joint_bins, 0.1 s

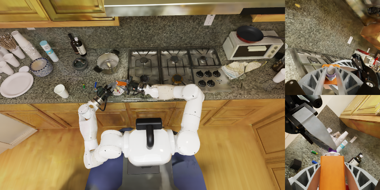R joints 9 -72 -42 -87 48 -37 -23, 488 213 141, 26 97 4, 71 -22 67, 34. L joints 105 -59 -117 -112 -57 34 -41, 472 241 159, 77 -63 6, -60 -69 40, 13. Camera -160 18 1092, 49 1 -87, 0 -100 -2

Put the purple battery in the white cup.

128 128 128 128 128 128 128 62 128 128 128 128 128 128 128 0
